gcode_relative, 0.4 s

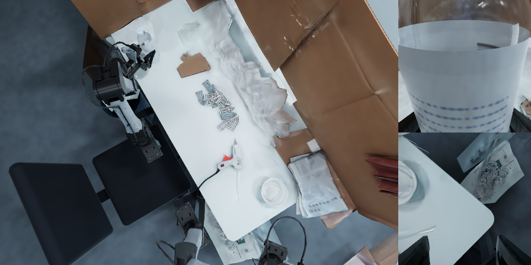R 230 -377 267, 22 -14 -97, -74 -66 -7, 56. L 224 587 94, 91 41 -6, 41 -91 9, 65. Camera 164 -9 1060, 8 13 -99, 87 -49 0

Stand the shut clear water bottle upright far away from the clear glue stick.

T1 G91 G1 X0.0 Y0.0 Z0.0 A0.0 B0.0 C0.0 S55.5
T2 G91 G1 X0.6 Y-1.3 Z-6.3 A0.5 B-0.3 C-0.2 S54.4
